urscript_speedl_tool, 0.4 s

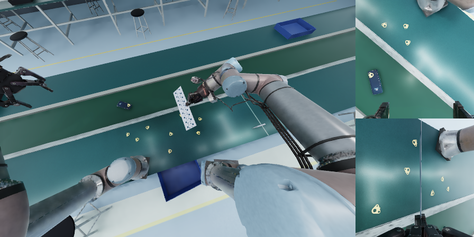R 44 553 331, -66 73 -19, -70 -69 -21, 2. L -595 339 243, 0 100 0, -55 0 -84, 88. Camera 778, -3 92 39, 100 3 0

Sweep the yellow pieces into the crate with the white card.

speedl(in_tool([0.061, -0.153, 0.026, 0.54, 0.07, -0.06]), a=5) # right
rq_move(254) # right
speedl(in_tool([-0.001, -0.002, 0.000, 0.00, 0.00, 0.00]), a=5) # left
rq_move(0) # left
